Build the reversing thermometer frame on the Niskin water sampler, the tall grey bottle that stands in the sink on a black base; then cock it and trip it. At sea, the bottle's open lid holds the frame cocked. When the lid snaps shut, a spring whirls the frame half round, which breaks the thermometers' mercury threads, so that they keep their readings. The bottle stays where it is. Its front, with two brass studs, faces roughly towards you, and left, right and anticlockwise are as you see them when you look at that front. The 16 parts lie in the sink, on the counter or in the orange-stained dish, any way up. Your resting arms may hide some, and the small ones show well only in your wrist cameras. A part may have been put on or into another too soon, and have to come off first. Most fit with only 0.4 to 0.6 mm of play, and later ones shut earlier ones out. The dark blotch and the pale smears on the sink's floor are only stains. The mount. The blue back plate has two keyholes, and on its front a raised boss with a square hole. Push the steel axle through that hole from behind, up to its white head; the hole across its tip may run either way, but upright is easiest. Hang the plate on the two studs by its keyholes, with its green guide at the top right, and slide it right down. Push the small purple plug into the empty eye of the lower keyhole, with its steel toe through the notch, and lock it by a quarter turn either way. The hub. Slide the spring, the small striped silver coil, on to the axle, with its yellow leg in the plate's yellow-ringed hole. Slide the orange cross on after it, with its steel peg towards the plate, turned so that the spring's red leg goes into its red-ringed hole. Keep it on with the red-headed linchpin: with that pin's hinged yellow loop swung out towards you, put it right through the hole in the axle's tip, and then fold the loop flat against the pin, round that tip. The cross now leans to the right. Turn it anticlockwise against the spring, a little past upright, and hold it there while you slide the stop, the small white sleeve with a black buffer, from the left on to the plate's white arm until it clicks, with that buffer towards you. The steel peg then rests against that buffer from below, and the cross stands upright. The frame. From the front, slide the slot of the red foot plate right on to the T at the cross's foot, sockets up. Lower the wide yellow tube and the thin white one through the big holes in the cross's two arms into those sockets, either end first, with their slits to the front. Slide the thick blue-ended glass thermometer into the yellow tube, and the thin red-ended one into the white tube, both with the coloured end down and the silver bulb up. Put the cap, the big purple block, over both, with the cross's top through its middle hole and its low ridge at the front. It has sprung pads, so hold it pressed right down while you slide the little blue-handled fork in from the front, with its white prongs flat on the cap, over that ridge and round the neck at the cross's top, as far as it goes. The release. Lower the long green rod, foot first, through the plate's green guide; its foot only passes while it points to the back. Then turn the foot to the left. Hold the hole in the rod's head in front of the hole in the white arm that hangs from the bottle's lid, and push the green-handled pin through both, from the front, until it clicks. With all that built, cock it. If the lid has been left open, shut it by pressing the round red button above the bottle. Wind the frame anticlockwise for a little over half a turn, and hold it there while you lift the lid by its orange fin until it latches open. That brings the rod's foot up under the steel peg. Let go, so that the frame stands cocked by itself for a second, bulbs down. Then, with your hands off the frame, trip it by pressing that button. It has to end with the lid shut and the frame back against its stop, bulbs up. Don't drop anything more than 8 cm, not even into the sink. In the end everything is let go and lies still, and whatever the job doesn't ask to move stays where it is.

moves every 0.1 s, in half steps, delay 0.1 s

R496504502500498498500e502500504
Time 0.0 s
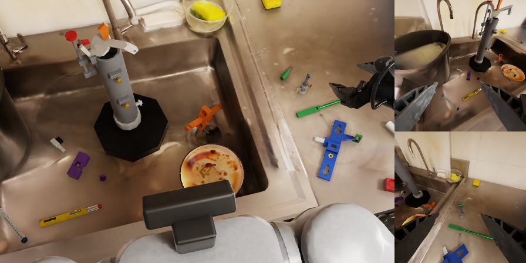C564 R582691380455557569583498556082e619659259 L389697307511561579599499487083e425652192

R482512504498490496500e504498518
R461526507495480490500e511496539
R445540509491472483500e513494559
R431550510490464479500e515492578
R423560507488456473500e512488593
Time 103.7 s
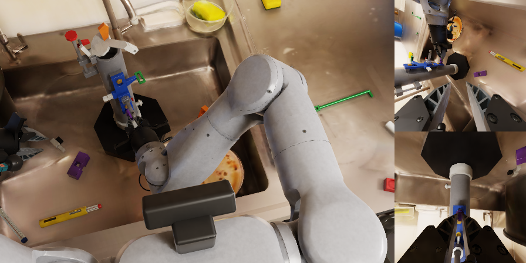C564 R457736376456537582412501452005e533656347 L415708343547579540452560436029e414595277

hold
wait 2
R500500500502502502496
R500498500
R498500498
R498500502
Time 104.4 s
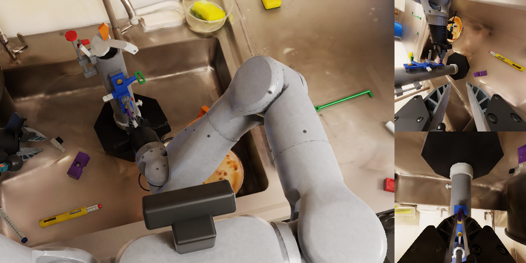C564 R457736377457536583411500454005e533657348 L415708343547579540452560436029e414595277

hold
R498502504e510512501
R496502504e510514501
R500502504
R498500502
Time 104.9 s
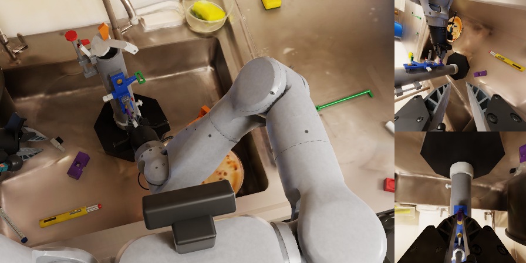C564 R457736377457536583411501454005e534658348 L415708343547579540452560436029e414595277

R498500504
R495500508
R495500510
R495500510
R495500508
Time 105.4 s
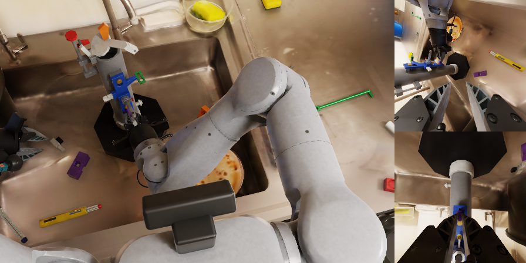C564 R456736379457536583412501453005e535658348 L415708343547579540452560436029e414595277

R495500506
R495500506
hold
R500500500
hold
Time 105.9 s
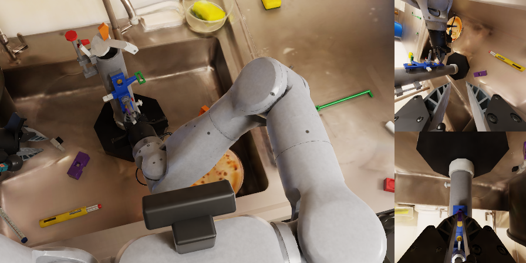C564 R455736380457536583411500454005e537659348 L415708343547579540452560436029e414595277

R500500500
R500498500
R502498498493500515496
R502498498485500529496
R502498500481500532496
R502500500481500534496
R502500502481500536496e575554494
R502500502481502534496e577562487
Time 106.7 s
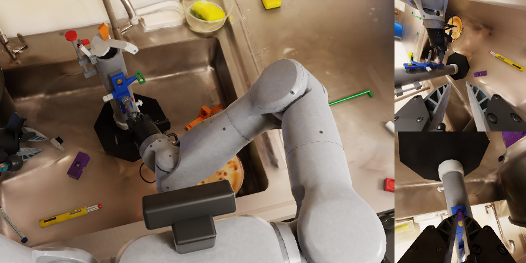C564 R455736380446535577416469455005e547665348 L415708343547579540452560436029e414595277

R504500500481502536496
R504498500481500536496
R502498500481500534496
R502498500481502534496e557560467
R502500500483502535496e554566458
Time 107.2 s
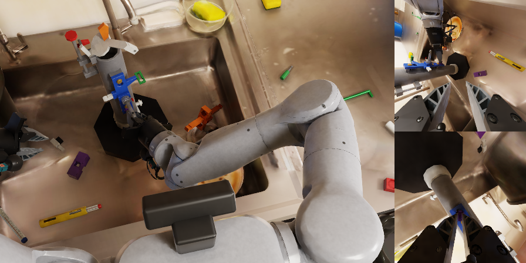C564 R455736380436529571431438464005e562678343 L415708343547579540452560436029e414595277

R504500498481502536496
R502500498481500536496
R502500500483500535496
R502500500483500535496
R502500500481500534496e522546456
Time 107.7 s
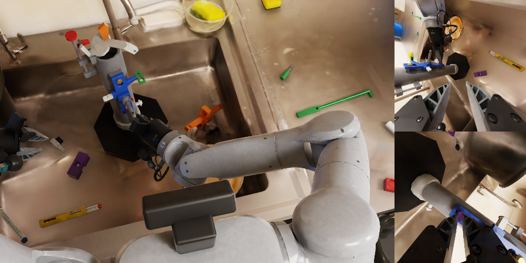C564 R455735379428519567455414476005e572690334 L415708343547579540452560436029e414595277

R502500500481502534496e518544457
R502498500481502534496
R500498500483500535496
R500498500483500535496
R500498500481502534496
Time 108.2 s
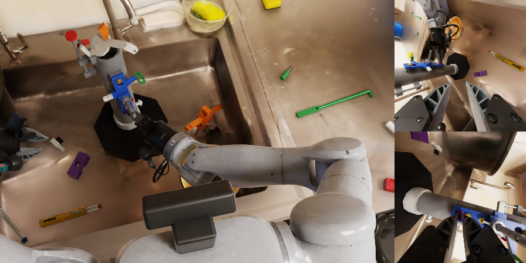C564 R455735379424507565484402492005e575699325 L415708343547579540452560436029e414595277

R500498500481502534496
R500498498490502521496
R498500500497500506496
R498498500
hold
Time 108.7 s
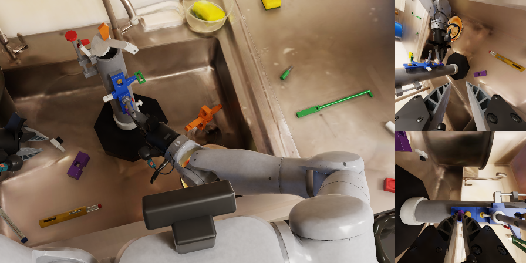C564 R455735379424501565499400500005e574703321 L415708343547579540452560436029e414595277

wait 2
R500498500500500502514
R500498500500500500510
R530492501498500498506
R558484503496500496500
R556488507496502496500
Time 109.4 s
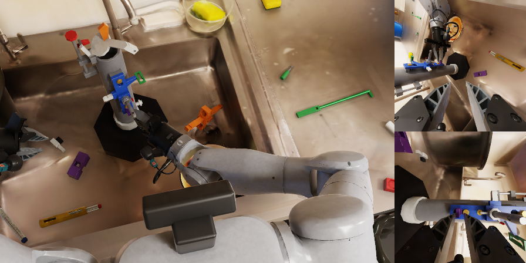C564 R461733379424503565498400502015e580698322 L415708343547579540452560436029e414595277

R546456526489500487500
R543422542480498480500
R547386560482498480500
R547388560482498478500
R547388560482498478526
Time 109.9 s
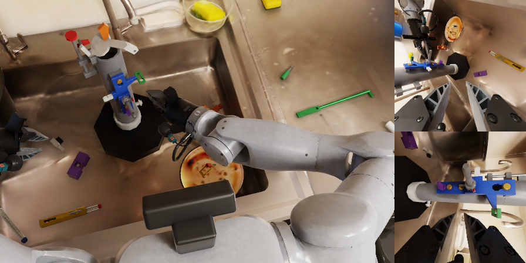C564 R471718388425528560481404521015e591684326 L415708343547579540452560436029e414595277

R547386560482498478526
R545388560484498481515
R543388560484498481500
R526428542493500489500
R508462523
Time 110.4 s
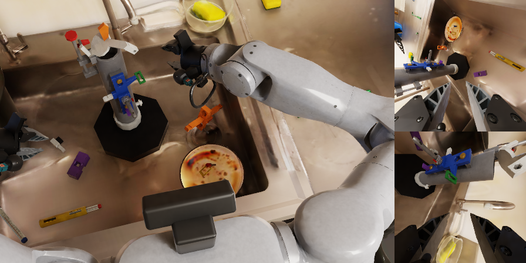C564 R481695401431550552464413535040e595669331 L415708343547579540452560436029e414595277

hold
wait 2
R498518498494498497500e496500504
R495558494483496490500e483500515
R491608485468494479500e466498527
R492648473456490470500e451494538
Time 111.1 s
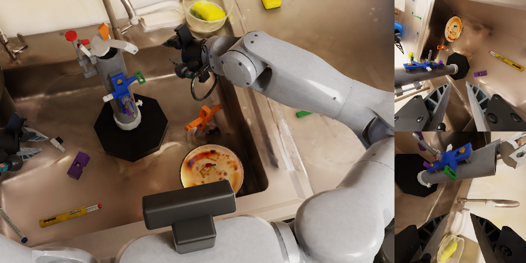C564 R481707399433561543457422545040e591667334 L415708343547579540452560436029e414595277

R503664466451488464500e436490543
R523664464449488458500e428484546
R545648468452490454500e420476545
R566618482460492450500e418470541
R578582499470494451500e421466533
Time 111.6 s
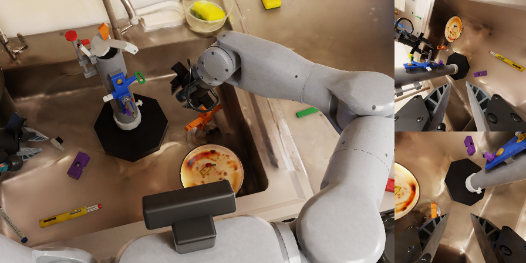C564 R491747389462592502431470566040e575663344 L415708343547579540452560436029e414595277

R579546517478498456500e425464528
R574520528487500463500e436466521
R555500533494500473500e451472512
R532494523497500484500e469482507
R511494511501500494500e486492503
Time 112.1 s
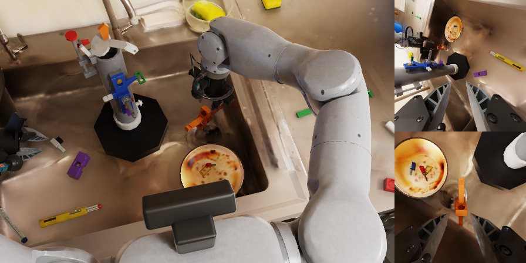C564 R508753394489599489426499568040e562657349 L415708343547579540452560436029e414595277

hold
hold
hold
hold
R496522502500498498500
R492544503502496498500
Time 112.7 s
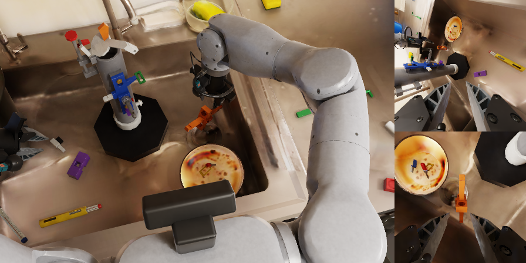C564 R507755395490599490426499567040e559657349 L415708343547579540452560436029e414595277

R490554495
R495548492
R497534494
R498524496
R498514498
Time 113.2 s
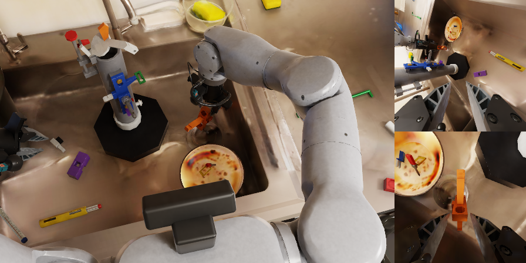C564 R506763394490599490425499566040e556662349 L415708343547579540452560436029e414595277

R500510498
R500506500500500500460
R500504500500500500460
R500502500500500498473
R498502500500500498473
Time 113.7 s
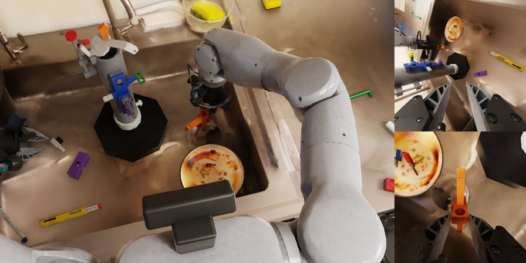C564 R506764394490599490425499566028e556662349 L415708343547579540452560436029e414595277

R498502498500498500473
R500488498
R502474500
R504452504
R502438504
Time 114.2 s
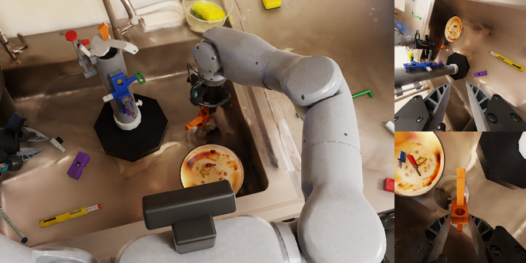C564 R506758393491599490425500566028e557660349 L415708343547579540452560436029e414595277

R500458504
R498484504
hold
hold
R491482485505498514490
R482462470510494529490
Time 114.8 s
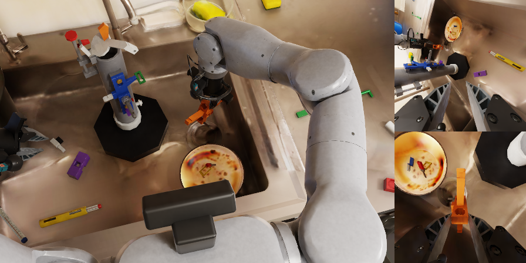C564 R504753392483598492424492564028e565655347 L415708343547579540452560436029e414595277

R487450467511492535490
R489450469513492535490
R489452467513492535490
R487452465511494535490
R487452467511494535490
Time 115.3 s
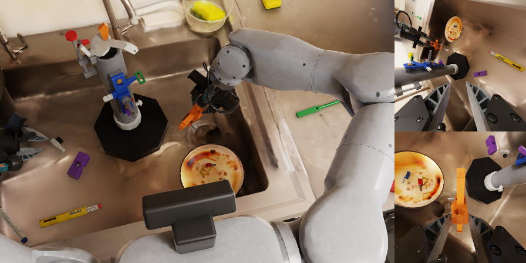C564 R500742384456590500426464557028e583652342 L415708343547579540452560436029e414595277

R485454467513492535490
R487454467513492533490
R487456465511492533490
R485456467511494535490
R485456467511494535490
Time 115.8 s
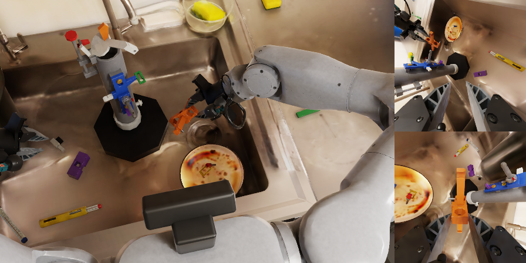C564 R494730375430571505438436546028e597652332 L415708343547579540452560436029e414595277

R485458465511492535490
R485458465511492535490
R485460465511492533490
R485458465511492533490
R483458464511492535490
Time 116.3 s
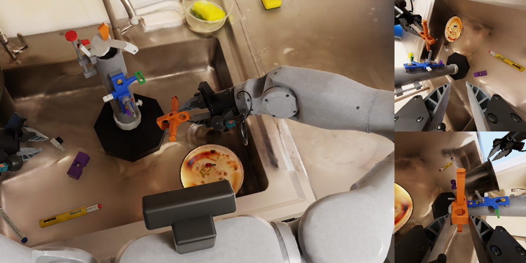C564 R489718366411544505459415533028e604655325 L415708343547579540452560436029e414595277

R483460464511494535490
R483462464509492533490
R481460462509492533490
R481458464511492533490
R481460462511492535490
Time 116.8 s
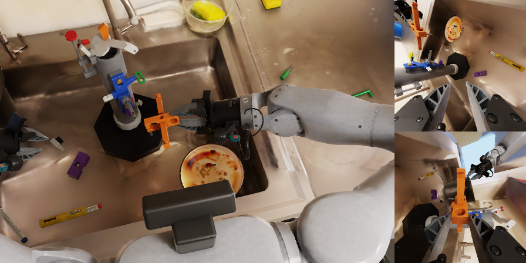C564 R484706358401514502487403521028e606658322 L415708343547579540452560436029e414595277

R488478479506494521490
R495500492
hold
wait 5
L516508501502502496500e490508503
L560528503510510481500e467530509
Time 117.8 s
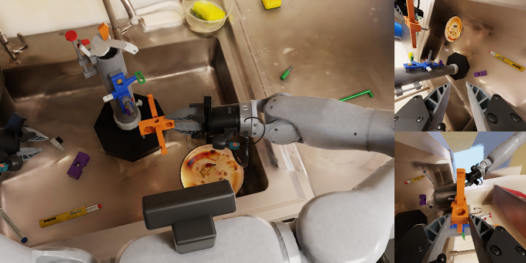C564 R483703355400505499495402518028e606660323 L418709344549577541452563439029e409600277

L618542502519518462500e437562515
L659538496527520444500e417590511
L674506487534516433500e412608500
L656472479538510431500e421614485
L622444476540506435500e436606474
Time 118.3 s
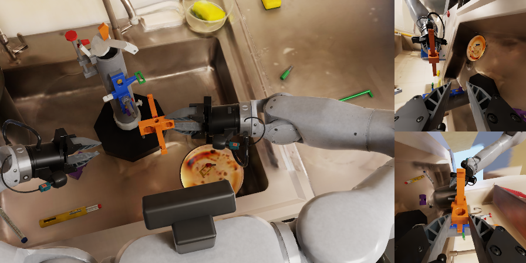C564 R483703355400505499495402518028e606660323 L452711343581535546480592466029e397615278

L580436477535500447500e452586470
L542456484521496468500e474554476
L515482493507498487500e489522489
L504494498
hold
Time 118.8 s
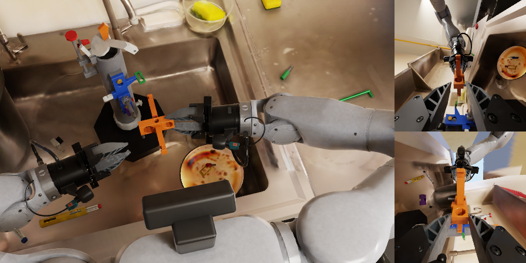C564 R483703355400505499495402518028e606660323 L463702340587505550505598482029e389629274

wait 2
L509500507
L517500512
L521502510
L521502508
L519502508
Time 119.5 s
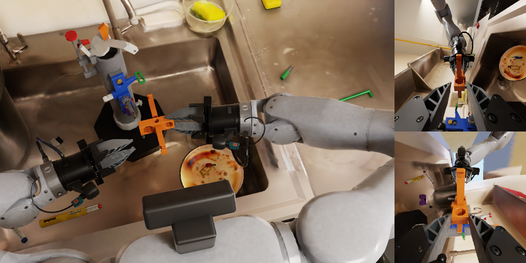C564 R483703355400505499495402518028e606660323 L467701342586504550505598482029e389630276

L517502508
L514502505
L512502505
L512504505
L512504505
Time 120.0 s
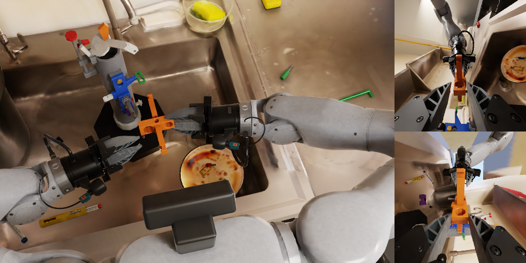C564 R483703355400505499495402518028e606660323 L470702344586504550505598482029e390631278

L512502505
L510502505
L510502503
L510502503
L510502503
